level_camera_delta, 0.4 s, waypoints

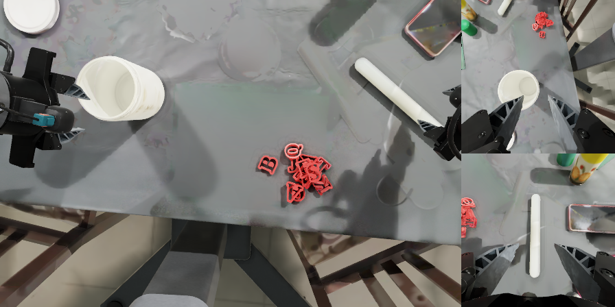R 307 727 12, -27 94 22, 65 0 76, 60. L -242 582 3, 28 96 -6, -23 1 -97, 42. Camera 819, -5 99 -9, 100 5 0

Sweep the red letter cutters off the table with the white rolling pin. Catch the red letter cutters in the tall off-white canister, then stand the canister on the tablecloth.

R480560510501500500498 L509554494500500500498
